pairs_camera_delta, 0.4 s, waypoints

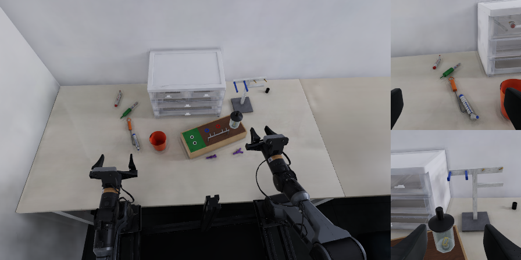R 254 1 879, -20 -76 62, 98 -10 19, 54. L -297 106 843, -9 -76 65, 99 -1 12, 98. Camera 990, 1 -50 -87

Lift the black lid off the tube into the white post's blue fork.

R: position x=-50 y=-56 z=+83 rotation rx=-4.9 ry=+2.5 rz=-8.7 grip=-17
